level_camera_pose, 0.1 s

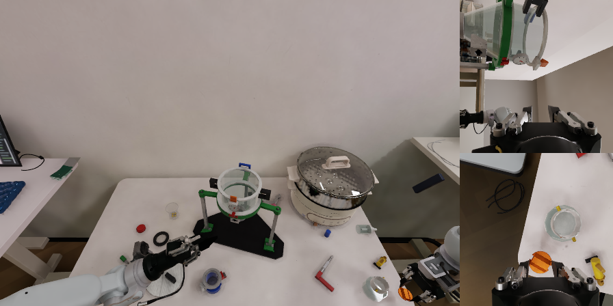R 547 779 233, 0 100 -1, -22 1 98, 37. L -53 538 294, 88 -39 25, -39 -92 -3, 26. Camera 833, -1 65 76, 100 1 0
R637695308500600499478501598037 L487634324588461525461408497026

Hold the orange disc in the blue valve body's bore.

R633687309499600500477500597000 L489634325591467525467406495025
